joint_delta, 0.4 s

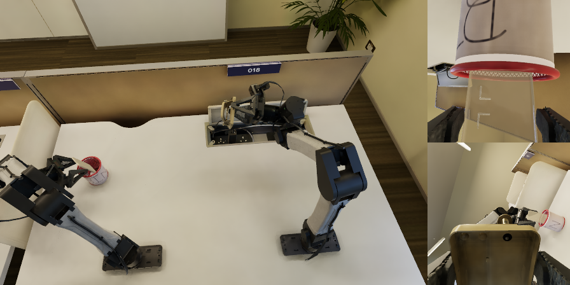R joints 12 101 61 61 -68 90, 384 -69 321, 15 98 13, 34 7 -94, 52. L joints 54 119 91 -78 54 -72, 312 507 130, 56 -61 -56, 73 68 -2, 54. Camera -153 32 969, 53 -3 -84, -8 -100 -1

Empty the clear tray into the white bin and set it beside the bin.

R500500500500500500459 L524524464500605556495
